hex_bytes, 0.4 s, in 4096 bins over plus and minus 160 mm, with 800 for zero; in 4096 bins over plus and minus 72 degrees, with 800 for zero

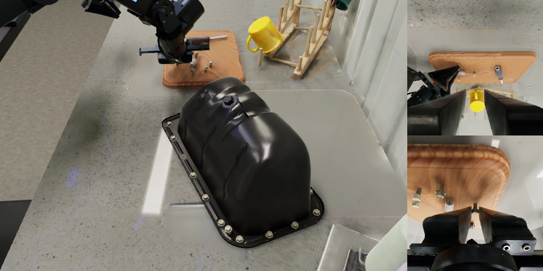R -71 510 911, 2 77 64, -100 5 -2, 11. L -228 397 960, 70 71 3, -4 0 100, 22. Camera 545, 0 64 76, 100 0 0

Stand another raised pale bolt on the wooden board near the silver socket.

81D8038228047FE801F05800800800800800800BC3
